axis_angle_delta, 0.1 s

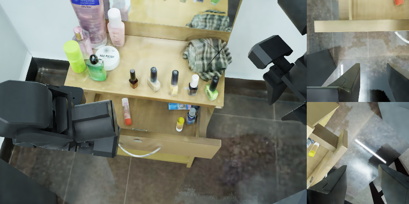R 187 -244 170, -7 10 -99, -77 -64 -1, 30. L 121 123 50, 25 0 -97, 1 -100 0, 25. Camera -75 -60 684, 43 6 -90, 14 -99 0

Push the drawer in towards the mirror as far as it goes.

done
